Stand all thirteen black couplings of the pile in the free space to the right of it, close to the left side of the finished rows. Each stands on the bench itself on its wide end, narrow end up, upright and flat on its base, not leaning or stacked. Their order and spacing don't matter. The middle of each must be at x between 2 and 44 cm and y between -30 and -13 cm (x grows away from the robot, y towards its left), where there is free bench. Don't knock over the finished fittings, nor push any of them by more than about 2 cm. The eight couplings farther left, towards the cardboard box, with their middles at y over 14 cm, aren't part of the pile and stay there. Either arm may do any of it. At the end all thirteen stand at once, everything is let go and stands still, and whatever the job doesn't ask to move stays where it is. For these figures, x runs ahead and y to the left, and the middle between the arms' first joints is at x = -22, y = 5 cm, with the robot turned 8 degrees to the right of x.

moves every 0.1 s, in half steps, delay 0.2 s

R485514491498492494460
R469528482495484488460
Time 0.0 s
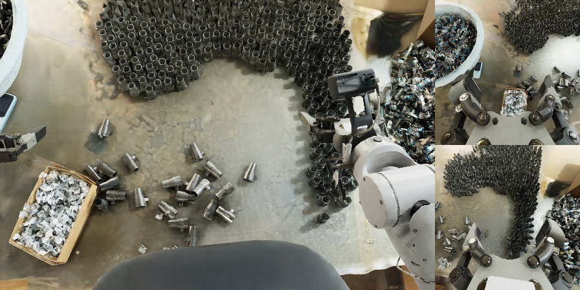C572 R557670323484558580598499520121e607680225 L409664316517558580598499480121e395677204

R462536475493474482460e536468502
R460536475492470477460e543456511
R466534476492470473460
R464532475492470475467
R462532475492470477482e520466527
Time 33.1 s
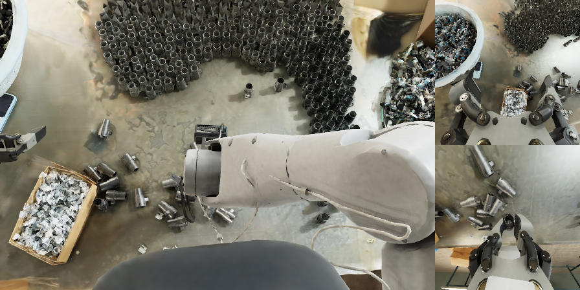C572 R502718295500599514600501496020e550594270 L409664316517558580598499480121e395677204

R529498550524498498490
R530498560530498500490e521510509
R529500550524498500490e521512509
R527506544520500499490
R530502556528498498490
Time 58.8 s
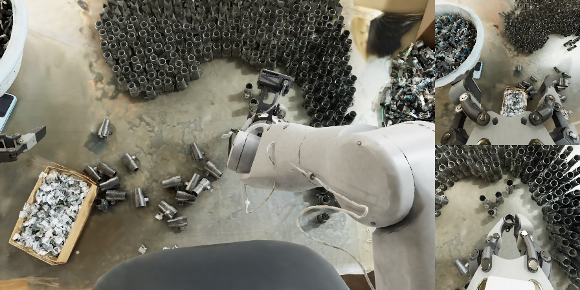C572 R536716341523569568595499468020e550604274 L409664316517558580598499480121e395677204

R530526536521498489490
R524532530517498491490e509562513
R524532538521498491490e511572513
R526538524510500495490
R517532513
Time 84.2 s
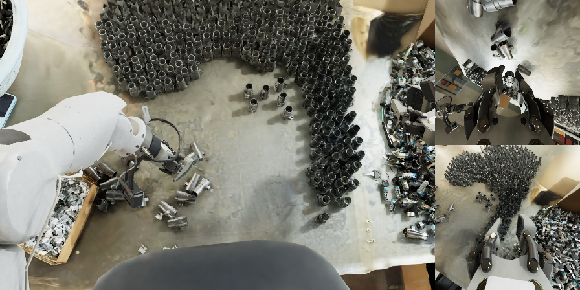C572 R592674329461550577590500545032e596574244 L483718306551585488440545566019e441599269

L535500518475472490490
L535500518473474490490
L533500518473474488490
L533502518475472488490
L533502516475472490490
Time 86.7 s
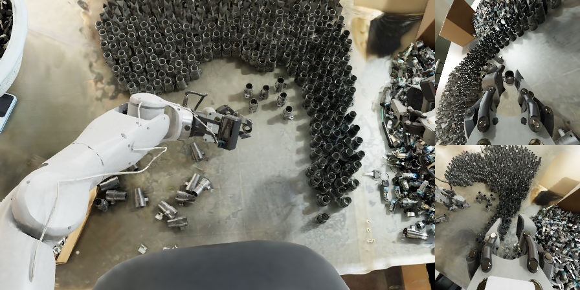C572 R592674329461550577590500545032e596574244 L523717329591541507483552417019e437642270

L533498514473474488490
L533500512473474490490
L535498514473474490490
L535498512473474490490
L533500512473474490490
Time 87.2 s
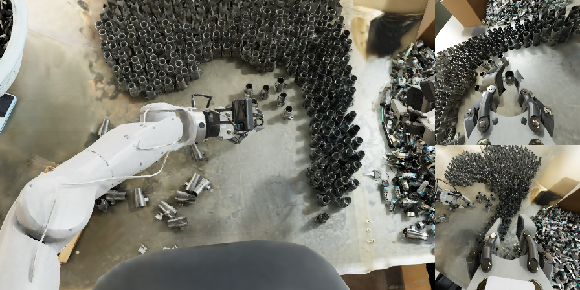C572 R592674329461550577590500545032e596574244 L531717334591536521509531405019e438646268

L533504512473474488490
L529518510479478491490e517536485
L524530508482482493490
L514528505488488495490
L510522503
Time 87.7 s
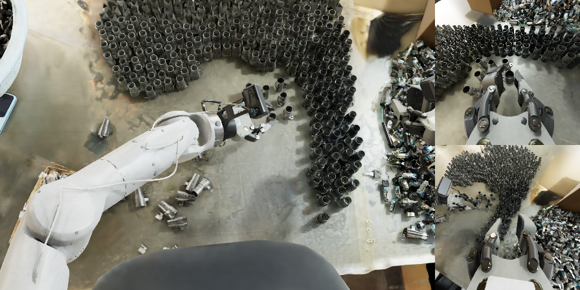C572 R592674329461550577590500545032e596574244 L538719337588535533532508406019e441651266

L504514502
L502510500
L500506498500500500514
L500504498500500500514
L494488496500500500511
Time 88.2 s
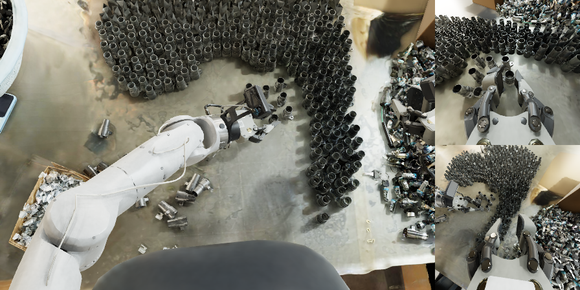C572 R592674329461550577590500545032e596574244 L540723338587535535535505407019e445655264

L488474493
L478446495
L474426494
L484446497
L496476500
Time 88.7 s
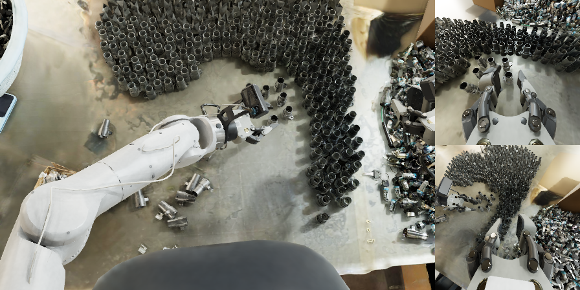C572 R592674329461550577590500545032e596574244 L537717337587536535535505407031e438651266

hold
hold
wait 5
L487500487492494497500
L474500474484486495500
L468502466476480492500
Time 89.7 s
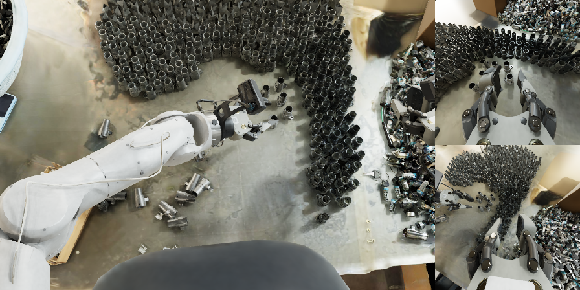C572 R592674329461550577590500545032e596574244 L535712336587535535536504407031e431647267

L472500464473476490500
L472502462471474490500
L472500462471474490500
L472500462471474490500
L472500462471476490500
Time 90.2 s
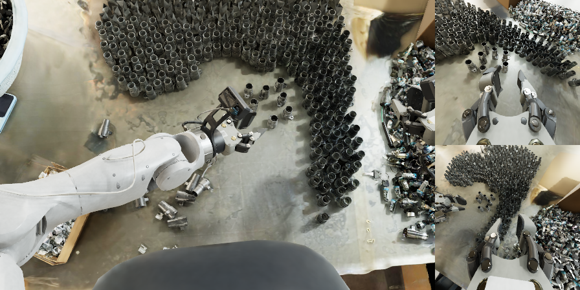C572 R592674329461550577590500545032e596574244 L527712329580539545555482418031e418648264

L472502462471476490500e458522469
L470502464471474490500e460526465
L472500462471474488500
L472500462471474490500
L472502464471474490500
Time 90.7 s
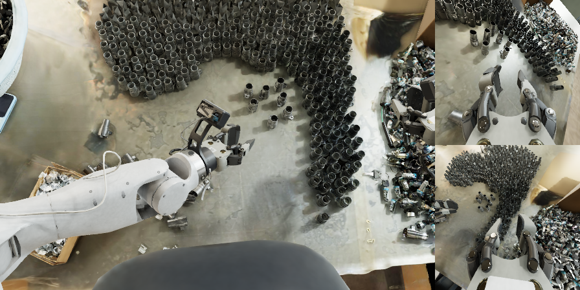C572 R592674329461550577590500545032e596574244 L519712321572545553570458442031e408651257

L474500464471474490500
L472502464471474490500
L472500464473474488500
L470502466473474490500
L472502464471474490500
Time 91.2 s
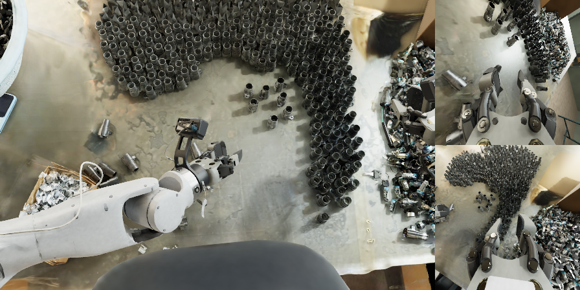C572 R592674329461550577590500545032e596574244 L512712313562554556576440474031e401655250

L472500466471474490500e485530461
L472500466471474490500e487530459
L472502466473472490500
L472502466473472490500
L472504464471474490500
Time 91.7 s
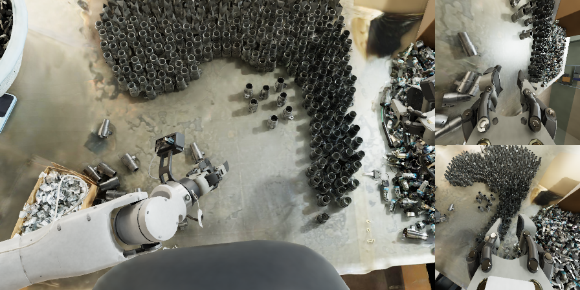C572 R592674329461550577590500545032e596574244 L504713304553565555573432509031e397661241

L470502466471474490500
L470502468473472490500
L470502468473472490500e487502479
L472504466471472490500e485494485
L468504468472474492500
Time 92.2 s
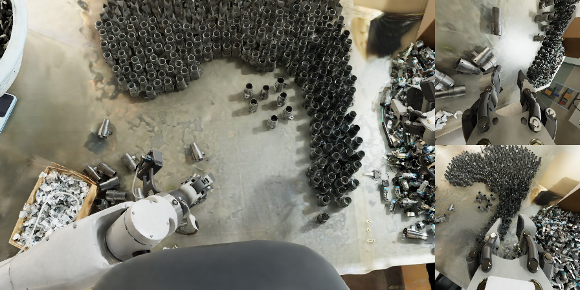C572 R592674329461550577590500545032e596574244 L496714296546574549560434544031e395667232

L470506468473474490500
L470508468472472492500
L470506468472472492500e480482493
L472506466471474490500e474472496
L464510470472474494500
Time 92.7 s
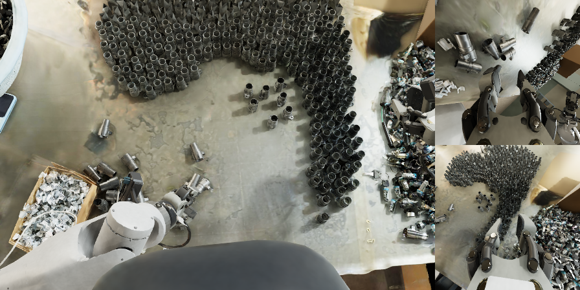C572 R592674329461550577590500545032e596574244 L488715287541582539540445573031e392667227

L468508470472474492500
L472510470472474492500
L474510476472472492500
L485508485484484495500
L487508489484484497500
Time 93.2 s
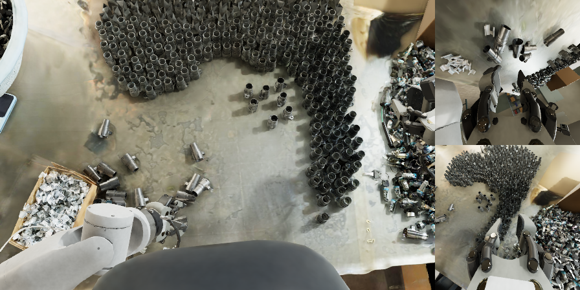C572 R592674329461550577590500545032e596574244 L481717279540588527517464592031e387663224

L487510485478480495500
L489508491482484495500
L488508493484484497500
L488508493482482497500
L491508491482484495500
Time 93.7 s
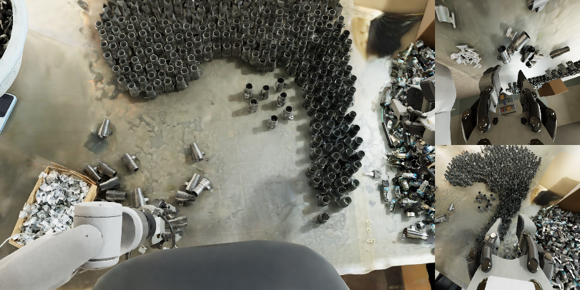C572 R592674329461550577590500545032e596574244 L478719276541589518501479598031e386662222

L492506495490490497500
L492508495488488497500
L492510493482482495500
L492510497486486497500
L494506498492492499500
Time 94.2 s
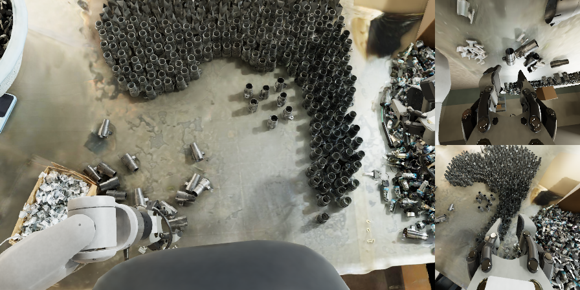C572 R592674329461550577590500545032e596574244 L477720274543589512488493599031e385662221

L496504498494494500500
L498504498496496500500
hold
hold
hold
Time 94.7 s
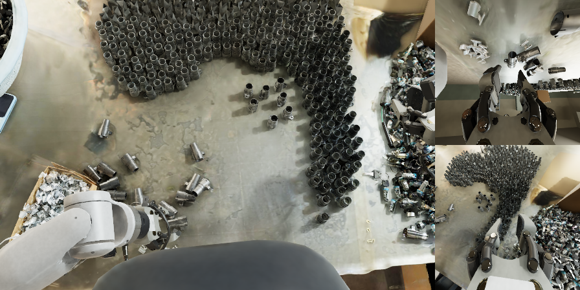C572 R592674329461550577590500545032e596574244 L476721274544590509482499598031e385662221

L500520502498502500500
L500536504498504498500
L500540500
L500534496
L502526496
L500520496
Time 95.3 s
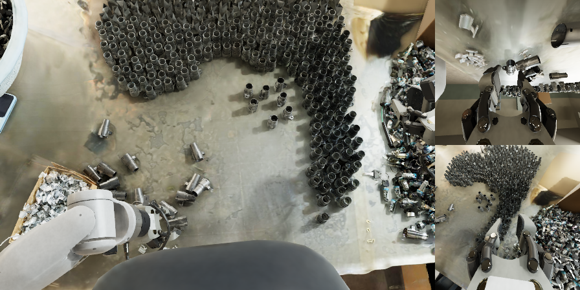C572 R592674329461550577590500545032e596574244 L475727275544589508483500599031e386663220

L500516496
L502514496
L502514496
L502512496
L500508498500502502470
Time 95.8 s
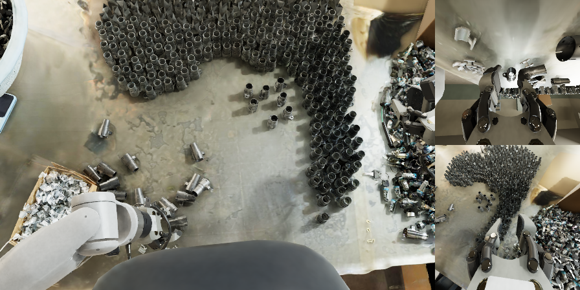C572 R592674329461550577590500545032e596574244 L476731275544589508483500599031e387665220

L502504498500502500470
L502502498500500500482
L500502498500500500482
L500502498500500500482
L500486498
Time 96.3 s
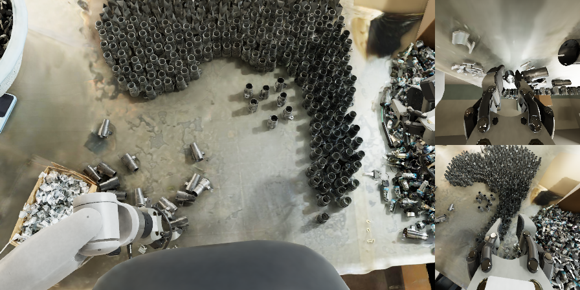C572 R592674329461550577590500545032e596574244 L476732275544589508483500599019e387665220

L500470498
L500446504
L500432506
L500454506
L500482506
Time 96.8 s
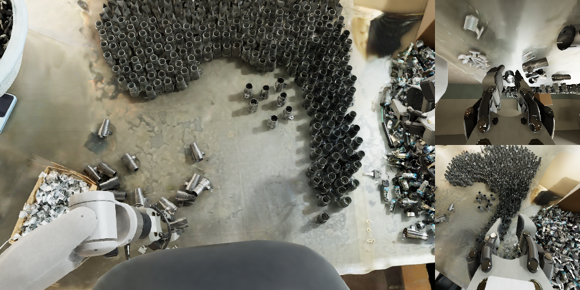C572 R592674329461550577590500545032e596574244 L476725274544589507483501599019e386663220

hold
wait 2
L504494506508508505490
L507490511513516511490
L523488516519522513490
L535488522523526516490
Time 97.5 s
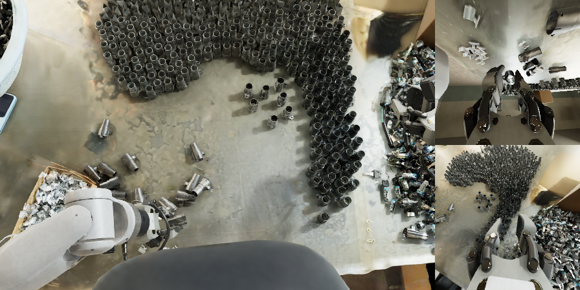C572 R592674329461550577590500545032e596574244 L476721275542590509487496599019e386662223

L542490525523528516490
L546490529523528516490
L544492531523526518490e540498561
L546494531523526518490e538490565
L542496533523528518490
